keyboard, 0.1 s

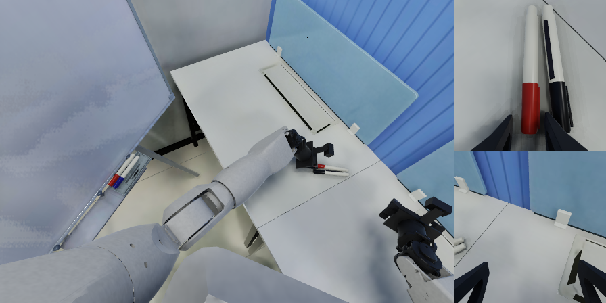R 534 661 178, 53 49 69, 79 -1 -61, 81. L 348 800 398, 67 74 -8, -16 4 -99, 29. Base. Head 22 60. Camera 817, 0 87 49, 100 0 0

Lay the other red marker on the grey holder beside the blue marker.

L> d4 f1 s2
